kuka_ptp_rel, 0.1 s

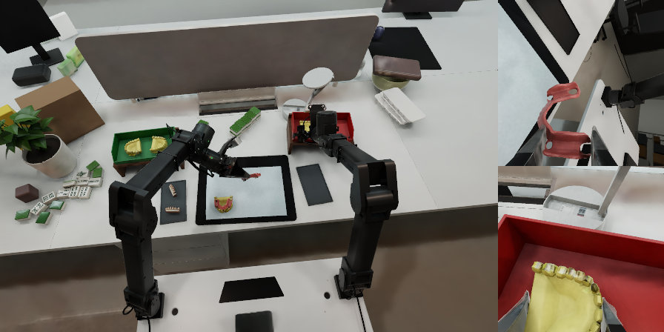R joints 1 115 81 -3 -2 -1, 562 -286 101, 79 4 -61, 5 -100 0, 58. L joints -25 118 102 -61 58 6, 334 -9 166, -26 -82 -51, -46 -36 81, 36. Camera -86 -1 887, 53 -3 -84, -9 -100 -2

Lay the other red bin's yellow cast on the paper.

R: PTP_REL {A1 0.24, A2 -0.55, A3 -0.33, A4 0.47, A5 0.26, A6 0.06}
R: GRIP(53.0)
L: GRIP(31.5)
